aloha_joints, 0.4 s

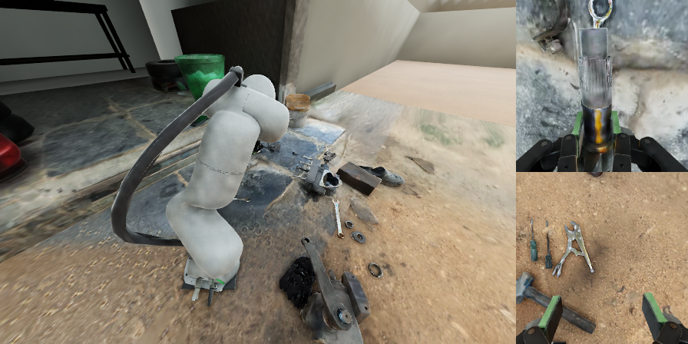R joints -9 -58 -30 -150 -12 121 -27, 302 -493 403, 46 0 -89, 2 -100 0, 90. L joints 47 32 33 -106 -4 140 28, 108 920 123, -21 15 -97, 76 -60 -26, 34. Camera 151 81 714, 0 73 -69, 100 0 0
[0.828, 0.558, 0.567, -1.854, -0.067, 2.435, 0.488, 0.37, -0.162, -1.007, -0.519, -2.624, -0.215, 2.104, -0.466, 1.00]

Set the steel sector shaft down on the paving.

[0.938, 0.472, 0.440, -1.870, -0.254, 2.289, 0.651, 0.00, -0.162, -1.007, -0.519, -2.624, -0.215, 2.104, -0.466, 1.00]
